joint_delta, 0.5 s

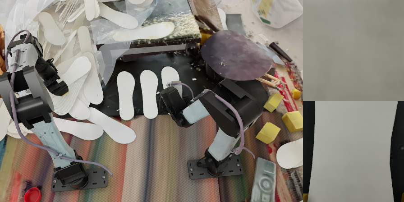R joints 32 93 22 23 25 24, 310 -132 13, 74 -2 -67, -2 -100 1, 66. L joints 18 112 91 -64 10 -104, 379 342 104, 13 -12 -98, 85 53 4, 91. Camera -202 -1 893, 50 -4 -86, -9 -100 -1

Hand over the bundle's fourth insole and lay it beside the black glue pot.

R500498502492497499519 L498488480509501498490
